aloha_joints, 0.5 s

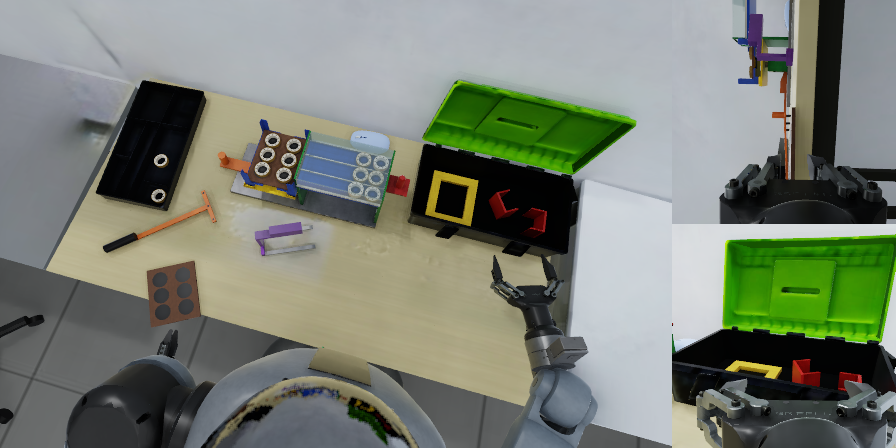R joints -93 76 59 117 18 -12 -35, 419 -331 117, 93 27 -26, 28 -96 0, 103. L joints 128 -77 -42 -79 75 -14 -76, 56 391 2, 100 6 0, 0 -1 -100, 29. Camera 124 8 948, 30 8 -95, 25 -97 0
[2.226, -1.339, -0.735, -1.383, 1.307, -0.243, -1.327, 0.28, -1.627, 1.329, 1.027, 2.038, 0.320, -0.207, -0.606, 1.00]

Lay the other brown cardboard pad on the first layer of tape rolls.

[2.217, -1.309, -0.710, -1.422, 1.261, -0.199, -1.280, 0.24, -1.627, 1.329, 1.027, 2.038, 0.320, -0.207, -0.606, 1.00]
